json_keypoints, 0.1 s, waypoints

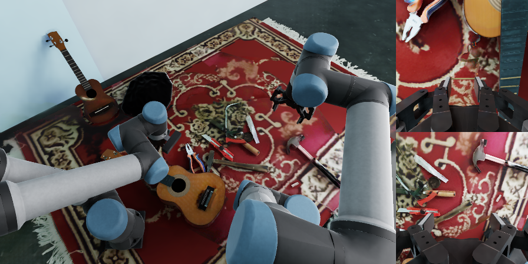R 324 -310 317, -4 -1 -100, -65 -76 3, 85. L 302 182 125, 6 12 -99, -85 53 1, 35. Camera -144 8 968, 53 0 -85, -2 -100 -2
{"right": {"points": [328.6, -309.3, 437.2, 358.3, -270.4, 315.7, 290.0, -350.0, 318.8]}, "left": {"points": [294.3, 167.4, 243.4, 278.6, 196.9, 125.0, 324.8, 168.0, 124.2]}}

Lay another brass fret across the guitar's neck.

{"left": {"points": [221.6, 212.7, 229.8, 220.5, 234.1, 111.3, 238.5, 224.6, 111.1]}}
